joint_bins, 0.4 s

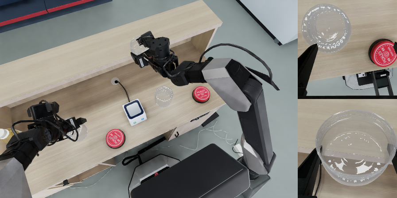R joints 24 118 -86 -26 -19 -5, 583 -173 315, 94 6 -34, 9 -99 6, 86. L joints -10 116 -88 24 -4 -4, 463 228 186, 36 -18 -91, -15 -98 14, 106. Camera 152 27 846, 36 -20 -91, -48 -88 0

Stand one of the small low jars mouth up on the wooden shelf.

124 132 114 137 133 134 109 132 125 136 121 139 138 255
